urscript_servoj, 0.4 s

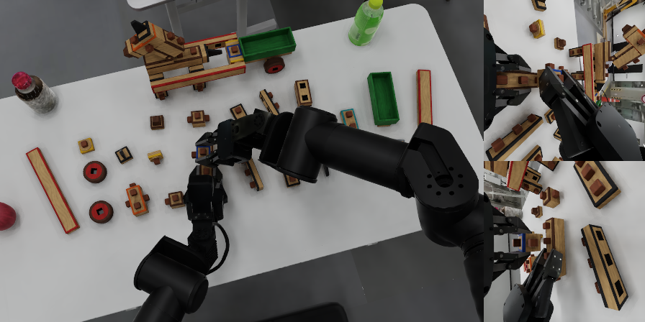R joints -71 -13 106 -55 117 -11 -30, 545 56 90, 15 70 -70, -97 22 1, 31. L joints -13 22 -47 -85 38 15 29, 515 60 32, 84 -19 -50, -22 -98 0, 31. Camera 239 46 1045, 27 -7 -96, -25 -97 0
servoj([-1.2412, -0.2291, 1.8505, -0.9526, 2.0385, -0.1847, -0.5159]) # right
rq_move(180) # right
servoj([-0.2317, 0.3771, -0.8237, -1.4823, 0.6675, 0.2624, 0.5128]) # left
rq_move(180) # left

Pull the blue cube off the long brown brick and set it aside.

servoj([-1.2008, -0.4226, 1.7646, -1.1378, 1.8978, -0.1419, -0.4882]) # right
rq_move(255) # right
rq_move(255) # left
